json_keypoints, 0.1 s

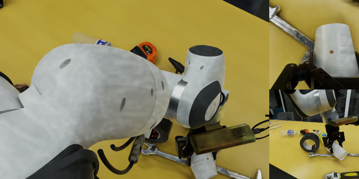R 451 -112 35, -20 -30 -93, -84 54 1, 71. Camera 124 -171 796, 41 38 -83, 69 -73 0
{"arm": {"points": [475.4, -76.3, 147.3, 489.7, -137.0, 35.1, 413.1, -87.5, 35.6]}}

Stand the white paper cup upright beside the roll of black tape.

{"arm": {"points": [472.5, -74.7, 147.8, 470.6, -123.4, 35.3, 428.2, -96.1, 35.5]}}
